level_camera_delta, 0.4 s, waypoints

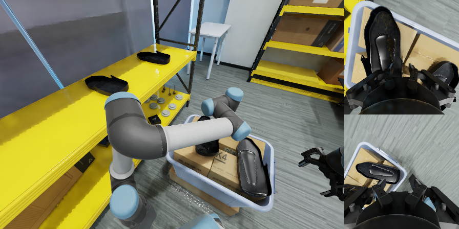R 489 475 161, 0 100 1, 11 1 -99, 85. L 291 647 493, 0 100 0, 99 0 -12, 47. Camera 487, 1 71 70, 100 -1 0

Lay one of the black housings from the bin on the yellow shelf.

R500500500 L501548499500500500501
